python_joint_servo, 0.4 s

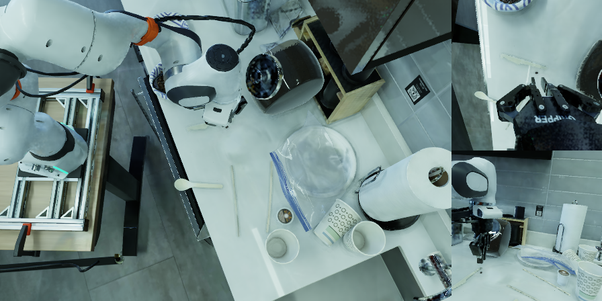R joints 1 7 8 -133 -4 141 71, 519 74 69, 1 -1 -100, 86 50 0, 22. Camera 533 -333 1071, -1 30 -95, 100 2 0
arm.servo_j([0.010, 0.122, 0.136, -2.314, -0.067, 2.460, 1.232])
arm.gripper.move(0.022)

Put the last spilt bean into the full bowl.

arm.servo_j([0.004, 0.172, 0.134, -2.275, -0.058, 2.456, 1.215])
